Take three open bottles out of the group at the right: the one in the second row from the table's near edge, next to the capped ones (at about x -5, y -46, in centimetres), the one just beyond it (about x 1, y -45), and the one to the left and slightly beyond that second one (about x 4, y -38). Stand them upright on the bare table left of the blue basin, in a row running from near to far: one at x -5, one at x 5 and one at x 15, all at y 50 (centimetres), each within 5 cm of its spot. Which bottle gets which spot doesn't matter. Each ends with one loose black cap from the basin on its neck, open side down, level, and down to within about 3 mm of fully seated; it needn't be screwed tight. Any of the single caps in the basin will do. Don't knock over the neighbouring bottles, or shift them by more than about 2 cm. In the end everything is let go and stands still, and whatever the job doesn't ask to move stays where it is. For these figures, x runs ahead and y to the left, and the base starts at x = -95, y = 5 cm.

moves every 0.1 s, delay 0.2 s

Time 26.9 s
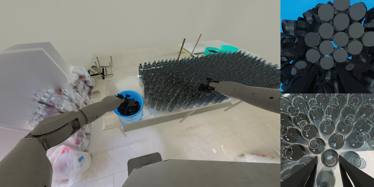C551 R661654386524579556591501459044e672562262 L462697366512596527589501455035e408596267 E489551

R501509500500500500468e498507500 L503500504500500501480
R497503501500500500468e499505499 L501499501500500501480
R499501498499500500480 L499499499500500501488
R500502496499500500491 L498500498499499500489
R499499498500500500491 L497500499499499500488
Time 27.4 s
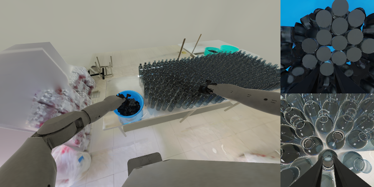C551 R662659386525579556591501458022e671565262 L464698368513595527589501455027e410598268 E489551

R500499498500500500491 L497500499
L497499499
L498499499
L498492498
L499485498
R500493500 L501478499
R501486501 L499474502
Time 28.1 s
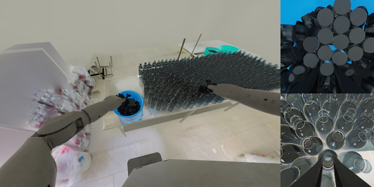C551 R662659386526578556591501458022e671565262 L464698367512596526589501455027e410598268 E489551

R500477502 L497474504503498499490
R501470502 L498473506504496499490
R503457506 L498463503505492498490
R503444510503501500490 L498452501506489498490
R503431513504501501490 L497445498507488497490
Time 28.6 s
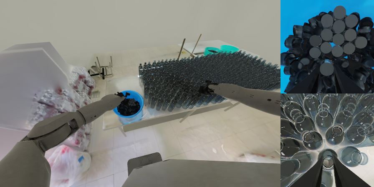C551 R661657383525581552591498459021e672563260 L463688367510595529591502459027e405595265 E489551

R502426514505501501490 L495446497506488498490e476480488
R503425512505501500490 L494446496506487497490e477476490
R504425510505501499490 L493441499508487498490
R504426509505501500490 L489438501511486498490
R503425510505501501490 L486447493509486497490
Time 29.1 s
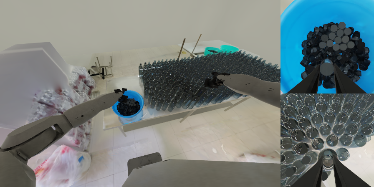C551 R661633384525582552591498459021e675557255 L461666364505592539598503481027e395591258 E489551

R503425509505500500490 L480460482507489497490e473477477
R503424509505499500490 L475468475506491498490e471475472
R496434508505498500490 L470477473505495500490
R490443508505498500490 L469479477505498500490
R486454508505498500490 L473485479504499500490
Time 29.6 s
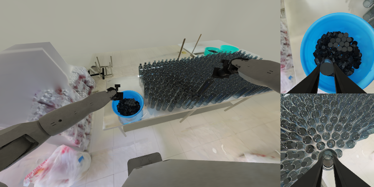C551 R661607384524581553592499461021e677553252 L453647357499587550600501500027e385584248 E489551

R476467509505495500490 L474492476503499499490
R469474510505494500490 L475496474503500499490
R467479509504494500490 L476500474
R462481510504494500490 L474501474502499500490
R461480511505495500490 L476501474503499500490
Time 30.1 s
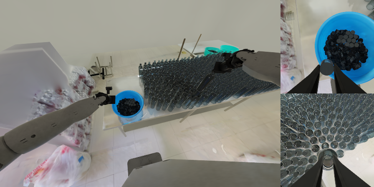C551 R652597385521580556594499467021e676552253 L440643346498583555600501502027e375578233 E489551

R463479512505495500490 L477501473
R463479512505496501490 L475501474502500500490
R462479511505496501490 L475500475
R462479511505496501490 L476500475503500499490
R461480511505495501490 L480500479
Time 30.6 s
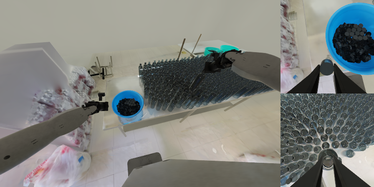C551 R634598387515580558597499476021e674553259 L429646334498582557600502502027e369573217 E489551

R461479512505496500490 L484499483
R463479511505496500490 L488498487502499500490
R462479512505496501490 L495495494
R460479511505495501490 L501496497
R462479511505496501490 L503495501
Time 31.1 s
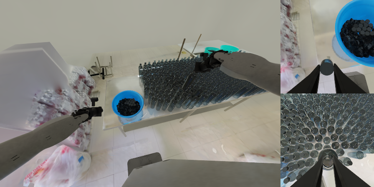C551 R616598389511580559599499483021e670555267 L419647325497580559600502503027e366569206 E489551

R461479511505496501490e489492520 L503494501
R460479512505496501490e488491521 L503494501
R460476512505495501490 L502495501
R458470514506495501490 L500497501
R457473513506495502490 L500497501
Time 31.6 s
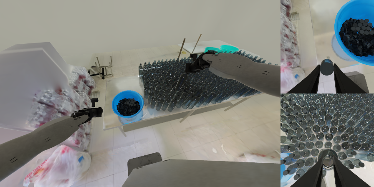C551 R599601390506580560600499491021e665556275 L420647325497580560600501502027e366568205 E489551

R460479511505496501490 L500497501
R461481510505496501490 L500498500
R461481510505496500490
R462481510505496501490e484488521
R463481510504496501490e484486521
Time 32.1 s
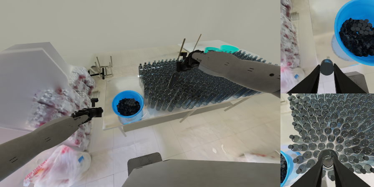C551 R580599393500578562600500500021e659557284 L420647325498580560600501502027e366568205 E489551

R466476511505496501490
R472469514506498502490
R477474512505498502490
R484479509504499501490 L500498500
R487480509504499501490e493488508 L500498500
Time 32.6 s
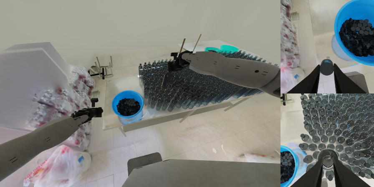C551 R565599394496578563600500507021e652556292 L420647325498580560600501502027e366568205 E489551

R489480509504499501490e494487507
R491476510505500501490
R489473510505500501490
R490476509505500501490
R490478508504500501490
